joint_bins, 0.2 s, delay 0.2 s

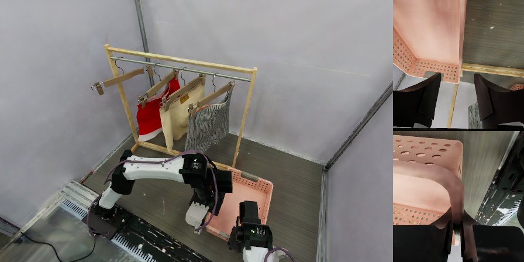R joints 20 44 42 -78 3 108, 118 -236 124, 18 1 -98, -98 -3 -18, 10. L joints -70 125 132 -87 -5 107, 209 -113 200, 15 -16 -98, -5 98 -17, 61. Camera -139 -221 909, 63 33 -71, 46 -89 -1

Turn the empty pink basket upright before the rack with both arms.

128 128 128 128 128 128 0 129 129 112 144 129 129 135
